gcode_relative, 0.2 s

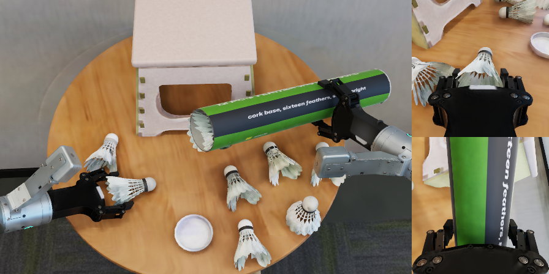R 642 -193 131, 75 56 -36, 48 -8 87, 67. L 517 175 27, 42 -75 -50, -87 -49 0, 59. Camera 157 4 859, 50 1 -87, 1 -100 -1

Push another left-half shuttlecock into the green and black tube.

T1 G91 G1 X0.0 Y0.0 Z0.0 A0.0 B0.0 C0.0 S26.7
T2 G91 G1 X0.0 Y0.0 Z0.0 A-0.2 B0.3 C0.1 S47.9
